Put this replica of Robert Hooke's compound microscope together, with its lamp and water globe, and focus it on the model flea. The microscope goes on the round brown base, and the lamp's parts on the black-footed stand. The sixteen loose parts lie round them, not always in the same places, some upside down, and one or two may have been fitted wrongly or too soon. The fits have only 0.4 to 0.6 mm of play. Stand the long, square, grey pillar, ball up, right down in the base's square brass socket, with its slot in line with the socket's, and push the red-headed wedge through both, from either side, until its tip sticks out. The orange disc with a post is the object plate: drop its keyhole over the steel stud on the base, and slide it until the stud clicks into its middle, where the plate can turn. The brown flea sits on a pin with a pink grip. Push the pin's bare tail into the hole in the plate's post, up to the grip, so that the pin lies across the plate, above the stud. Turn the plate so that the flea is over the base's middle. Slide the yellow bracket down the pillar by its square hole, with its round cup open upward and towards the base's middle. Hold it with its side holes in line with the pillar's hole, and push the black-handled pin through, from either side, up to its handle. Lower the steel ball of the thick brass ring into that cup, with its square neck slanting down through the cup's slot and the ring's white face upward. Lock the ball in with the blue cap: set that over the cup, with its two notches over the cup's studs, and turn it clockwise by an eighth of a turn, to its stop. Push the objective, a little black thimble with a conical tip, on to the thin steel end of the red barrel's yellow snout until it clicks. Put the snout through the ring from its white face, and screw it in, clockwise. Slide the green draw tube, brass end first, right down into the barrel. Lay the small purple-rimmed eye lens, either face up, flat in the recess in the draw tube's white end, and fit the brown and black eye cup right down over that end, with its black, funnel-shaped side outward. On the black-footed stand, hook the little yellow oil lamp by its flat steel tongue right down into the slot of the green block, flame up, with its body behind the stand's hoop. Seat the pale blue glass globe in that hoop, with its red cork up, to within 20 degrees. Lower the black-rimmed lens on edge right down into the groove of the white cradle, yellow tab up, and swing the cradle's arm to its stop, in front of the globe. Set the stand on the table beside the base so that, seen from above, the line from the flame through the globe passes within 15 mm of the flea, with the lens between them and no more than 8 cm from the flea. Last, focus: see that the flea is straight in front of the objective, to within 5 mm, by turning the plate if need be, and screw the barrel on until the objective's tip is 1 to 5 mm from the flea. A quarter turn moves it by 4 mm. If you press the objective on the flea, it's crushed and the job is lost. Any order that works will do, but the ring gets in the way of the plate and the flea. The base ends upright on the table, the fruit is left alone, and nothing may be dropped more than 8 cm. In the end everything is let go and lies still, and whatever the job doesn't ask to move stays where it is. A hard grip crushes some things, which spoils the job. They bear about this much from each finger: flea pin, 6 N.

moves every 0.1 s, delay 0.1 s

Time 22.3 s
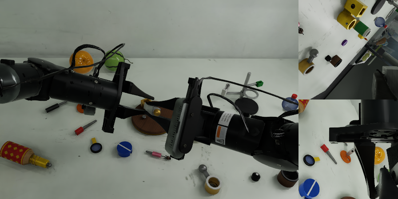C542 R503585337418522553522426564014 L503595349586546521524427564026

R501498501 L493497498
R501498501 L487494497
L487495496
L487496495
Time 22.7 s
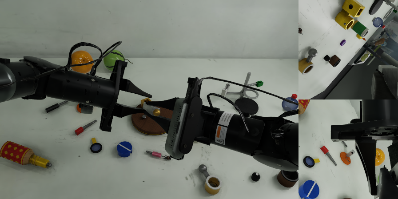C542 R503585337418521553522426564014 L501594349586546522523426564026

L487496494
L488496494
L489497494
L491499493
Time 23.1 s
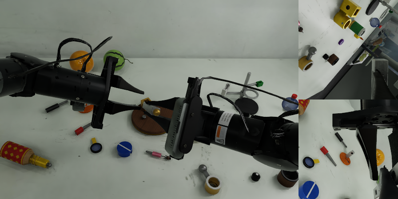C542 R503585337418521553523426564014 L498591349586545523522426563026

L491500493
L491500493
L492500493
L495502494
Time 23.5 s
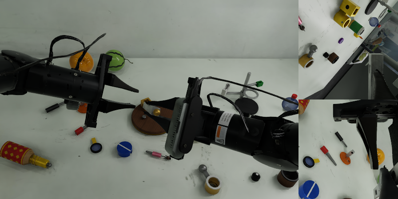C542 R503585337418521553523426564014 L494590348586545523522426563026

L497503494
L499504495
L499504495
L499504495
L499504495
L499503496
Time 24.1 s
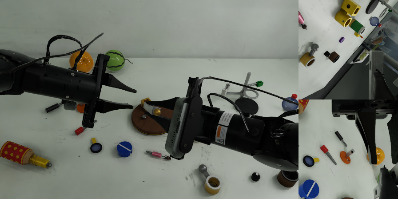C542 R503585337418521554523426564014 L494590347586545522523426564026

L499502498
hold
hold
hold
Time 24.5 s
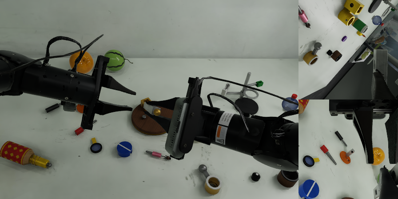C542 R503585337418521554523426564014 L494590346586546521523427564026

L499501503505503503500
L498501506509506505500
L496501510515509507500
L494502513518511508500
L493505514519511509500
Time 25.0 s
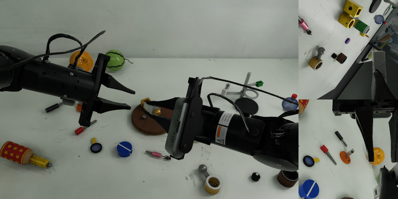C542 R503585337418521554523426564014 L493590348585548520531422554026

L493506514519512510500
L494506514520512510500
L494505514520512509500
R501500515497505500490 L494505514519512509500
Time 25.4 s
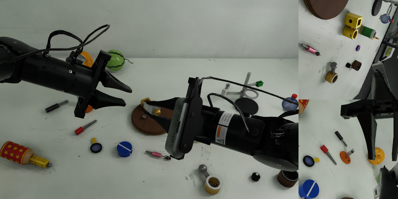C542 R503585337418521554523426564014 L490591352582553520547417529026

R501500530495510501490 L494505514519511509500
R501500530495510501490 L495505511513508507500
R501502534493511501490 L496504511513508506500
R500504538491513501490 L495504512513508506500
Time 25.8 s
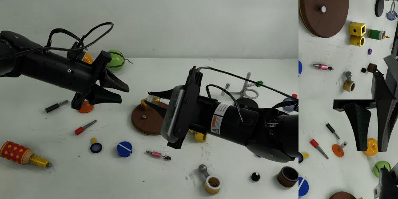C542 R504585345424524561530430565014 L488592355580557520556418510026

R500504536491512502490 L496504511513507506500
R501504538490514503490 L495504512514508507500
R501505540488515503490 L495505513516509507500
R500504531491511502490 L496504512513507506500
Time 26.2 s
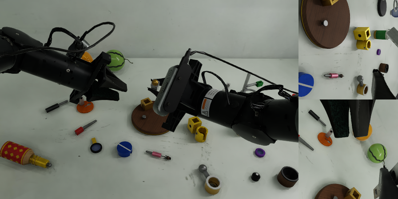C542 R506586357433528569541436566014 L487592357578559520561421495026

R499506530489512504490 L495504513514508506500
R498507532488513505490 L494504515516508507500
R498508535485515506490 L493505517519510509500
R497509533484515507490 L493505517520511510500
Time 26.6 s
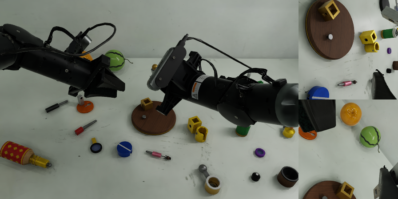C542 R507588368443535575554447565014 L486593359577561521564427477026

R496511528483515508490 L493505519521511510500
R494512524483514508490 L492505519521510509500
R492513520482513508490 L492505520521510509500
R490513517481512509490 L492505520521510509500
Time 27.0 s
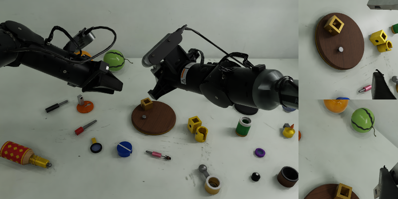C542 R507592379456546577572467561014 L484594363574563524565442451026

R488514513481510509490 L492504520521510510500
R486515509481509509490 L492504520521510510500
R485516505482508509490 L492504520521510510500
R484517502482508509490 L491504520521510509500
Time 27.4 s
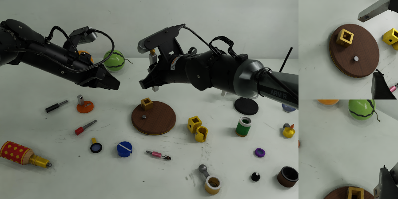C542 R506596383460556572581485556014 L482595366571565527562459434026

R485517499486505507490 L491504520521510509500
R486518498490503505490 L491504521521509509500
R489512498495501502490 L492504521522509509500
R492506499 L492504520522510509500
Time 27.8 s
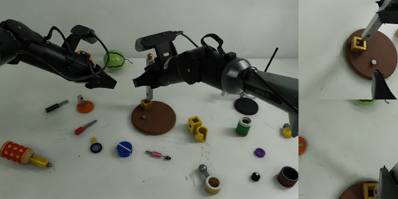C542 R503602383461564566586500551014 L480596370569565531555480419026

R493500499 L492503520521510509500
R494497500 L493502520520509509500
R494497500 L495501517515505506500
R494498499 L496501516514505505500
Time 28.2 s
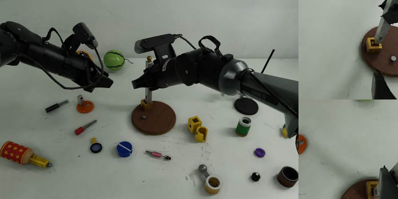C542 R503603383461565565587502550014 L477597374567565536543506410026

R495499499 L496501515513505504500
R496500499 L495501516513505504500
L494501516514505504500
L495501516514505505500
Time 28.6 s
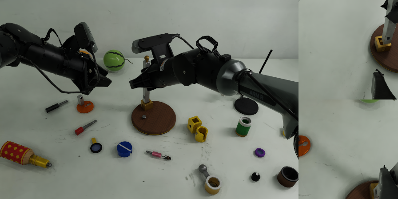C542 R501603383461565565586502551014 L476598376567564538536517408026

L496500514512503504500
L498500512508501502500
L498499510504499500500
L499500508
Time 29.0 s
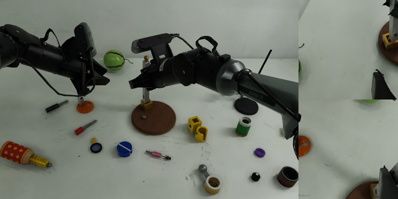C542 R501603383461565565586501551014 L475598378566563541529528409026

L499500508501498499500
L499500507
L500500507
L500500505
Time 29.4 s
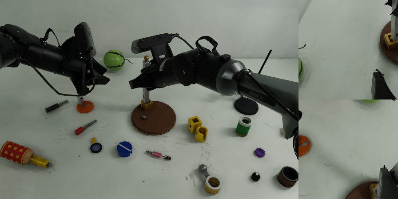C542 R501603383461565565586501551014 L475598379566563541529529409026

L500500504
L500499503
hold
hold
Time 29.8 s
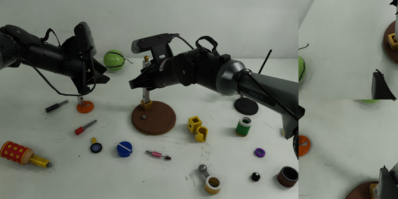C542 R501603383461565565586501551014 L475598380566562542531529409026

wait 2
R502500502
R503500504
R503501504
R503501504
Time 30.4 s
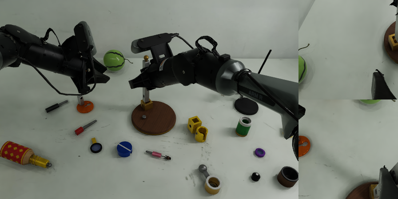C542 R501603383461565565586500551014 L475598380566562542531529409026

R503501503
R503501502
R503500502
R503500502
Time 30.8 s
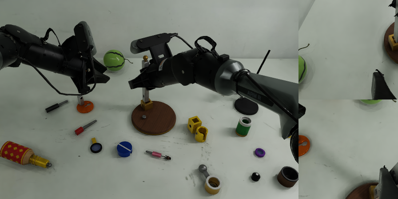C542 R501603383461565565586500552014 L475598380566562543531529409026

R503500502
R502500501
hold
hold
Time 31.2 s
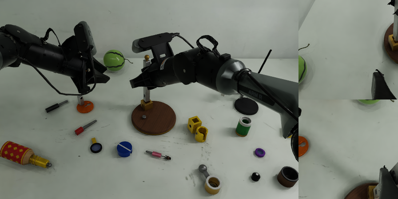C542 R501603384461565565586501551014 L475598380566562543531529409026

hold
R500501500
R501501499
R500502499
R500504500
R501505500
R501506500
R500507500
R500508500500501500490
R500506500
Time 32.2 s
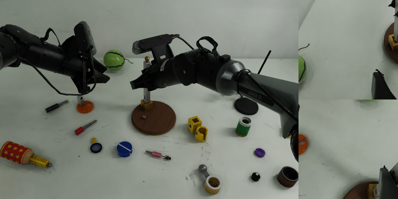C542 R501604384461565565586501551014 L475598380566562543531529409026

R500504500
R500504500
R500504500
R500504500
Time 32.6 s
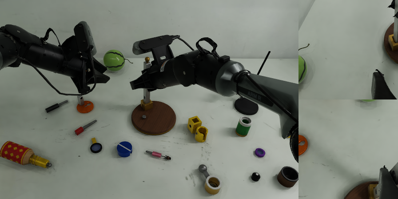C542 R501604384461565565586502550014 L475598380566562543531529409026

R500504500
R500503499
hold
hold
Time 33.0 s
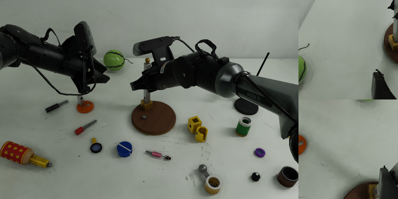C542 R502605384461565565587501550014 L475598380566562543531529409026

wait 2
R499503499
R497507498
R498510499
R498512499
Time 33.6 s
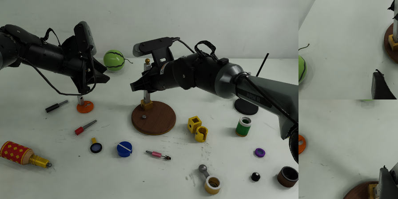C542 R502606384461565566587501550014 L475598380566562543531529409026

R499512499
R500511500
R500510500
R501511501
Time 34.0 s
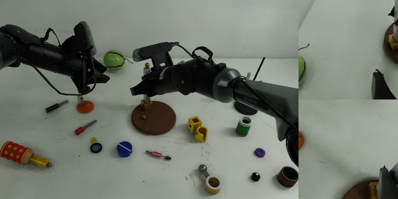C542 R502609384461565566586501550014 L475598380566562543531529409026

R501508500
R500505500
R499502500
R499502500
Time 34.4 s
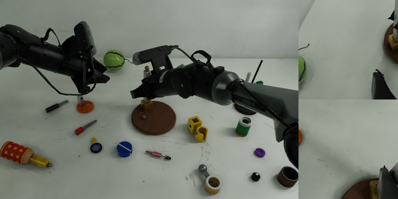C542 R501611384461565566586500551014 L475598380566562543531529409026

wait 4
R500499500500506500490 L490504500498494502500
R501498500499511501490 L480508501496489505500
R504498501499517501490 L468511501495484508500
R507498502499520501490 L460511501495481510500
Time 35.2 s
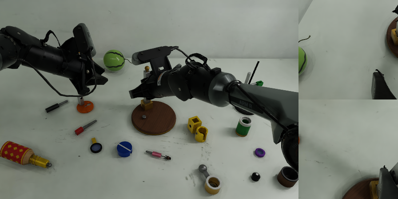C542 R502611384465565568589500545014 L472600380562565545536527411026

R510498502499522501490 L454508501496479510500
R511498502499523501490 L452507500497478510500
R513499503499523501490 L450504499498477509500
R514499502499524501490 L450502498500477509500
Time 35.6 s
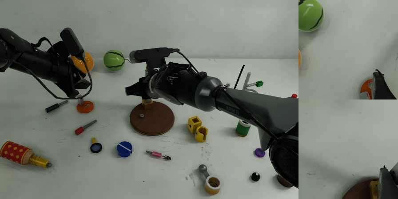C542 R503611384482565574597500523014 L457604381541574553554528421026

R515498502499524500490 L449497498502477509500
R515498501499524501490 L449494497504478509500
R512498500500518501490 L464494498503485506500
R513498499500518500490 L464491497505485506500
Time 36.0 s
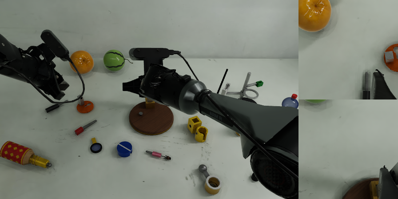C542 R505611385498565576600501503014 L442604380520576562568534435026

R513498499500519500490 L462488496507483506500
R512498499499516501490 L469489496506486505500
R512498498500517501490 L466484496509486505500
R512498497500518500490 L463481494511485504500
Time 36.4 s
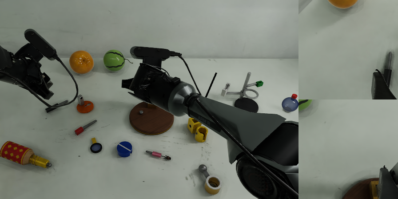C542 R507611385507565576599500490014 L434602379508574567574540447026

R511498497500515500490 L471483495509488503500
R509498497500510500490 L471478494512488503500
R507498498500506500490 L471473492515488502500
R506498498500504500490 L473467488520489500500
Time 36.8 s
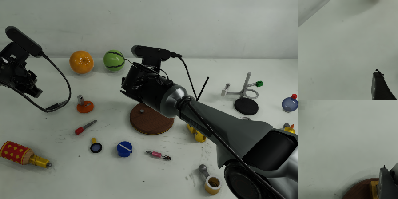C542 R508611385516564575598500479014 L424597376494566575580548464026

R506498498500504500490 L476461487522491499500
R505498498500503500490 L489461483523496495500
R504498498 L499461481523500493500
R503498499 L513466477520506490500
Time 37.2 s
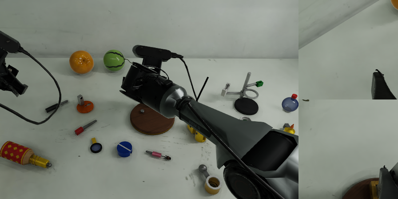C542 R509611385517564574597501476014 L418588372489550586584551481026

R501499499 L523471474518510487500
L532479471513513485500
L535485469510515484500
L528490476506512488500
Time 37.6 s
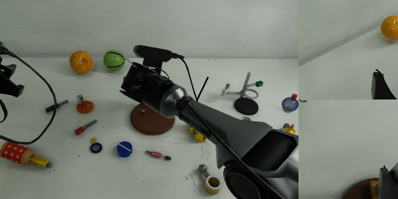C542 R509611385518565574597501475014 L424580364503535594589542482026

L528494475503512489500
L530497473501512488500
L527499475501511489500
L528501472499512489500
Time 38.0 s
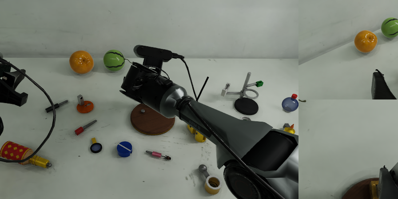C542 R509611385518565574597501475014 L433579357519530594591531472026

L530503469498513489500
L527503471497511490500
L527505471496511490500
L524505472495510491500
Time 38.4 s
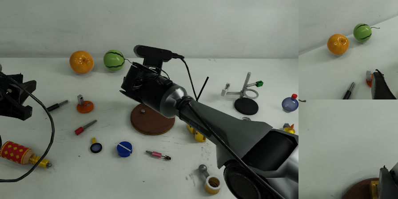C542 R509611385518565574597501475014 L442580349533529590590519461026

L523506473495510491500
L519505477496508493500
L515504480497507494500
L512504483497506495500
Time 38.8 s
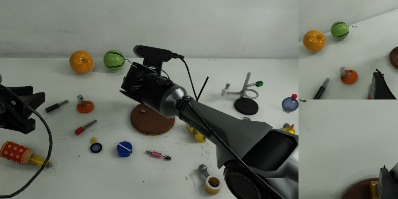C542 R509611385518565574597501475014 L449582341544530584587508452026

L511503485497505496500
L510503486498504497500
L509502487498504498500
L508503488498504498500
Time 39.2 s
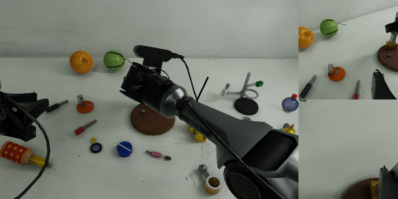C542 R509611385518565574597501475014 L451582338548531582586503449026

L508502488498504497500
L507503489498503497500
L506502491499502498500
L504501493
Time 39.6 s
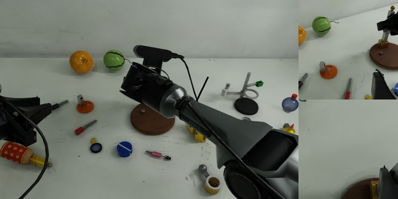C542 R509611385518565574597501475014 L453583336551532580584500446026

L503500495
L503500495
L503500496
L503500496
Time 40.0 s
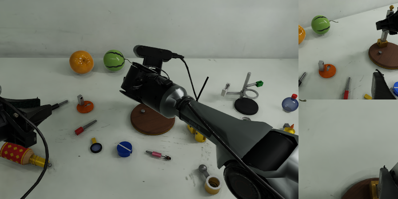C542 R509611385518565574597501475014 L453583335551532580584499446026

L502500496
L502500497
hold
hold
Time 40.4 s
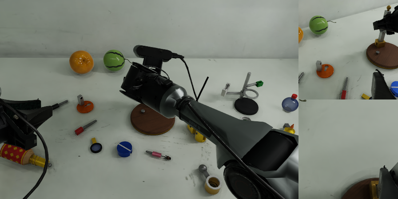C542 R509611385518565574597501475014 L453583334552531579584499445026

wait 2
R500500500500500500514 L500500500
R500501500500500500512 L500500501
R500501501500500501510 L500500501
R499503503
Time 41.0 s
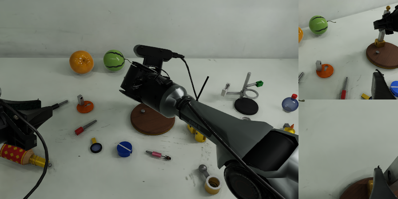C542 R510610384519565574597500475025 L454583334552531579584499445026

R497501498
R495498493
R493485486500499502500 L510502508502499499500
R492473480501498502500 L520505516504497498500
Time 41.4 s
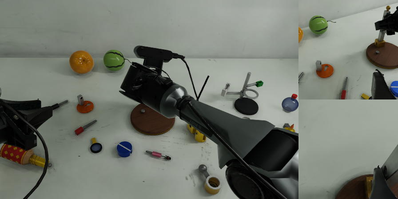C542 R510610383520565573597499475025 L454583334552531579584499445026

R494475483 L518506516504497499500
R497472485502498502500 L517511518503494499500
R501469487 L519514518502493498500
R503466486502499501500 L523517520502493498500
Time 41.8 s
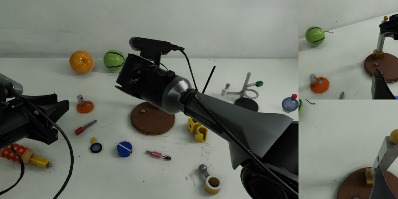C542 R508600377517564575597500478025 L462583339552524582584501446026

R505461486502498501500 L524518522502492498505
R506461486502497501500 L525518524503491499505
R507464487502497500500 L526515525504491498500
R513467496504498502500 L528511527506491498500
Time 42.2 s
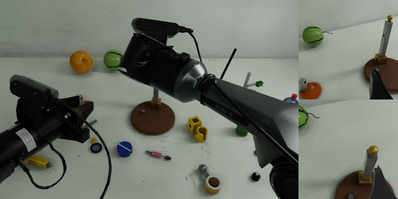C542 R510584372515562577598502480025 L472591346545522586588501453030

R517470504506499503500 L530509528507491497500
R519472511507500504500 L530509527507492498500
R522471520510499505500 L530510526507492498500
R525471525512499506500 L530510525506492498500
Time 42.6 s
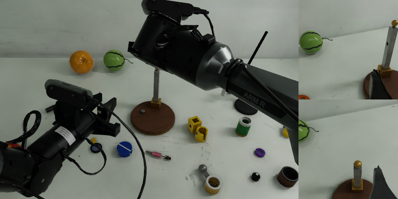C542 R515576372514558580598504480025 L481594354540516590592501460030

R526471527513499506500 L531510525506492497500
R517480521509499505500 L520506518505494498500
R518480519509498505500 L521507518505494498500
R520478518510497505500 L524508520505494498500
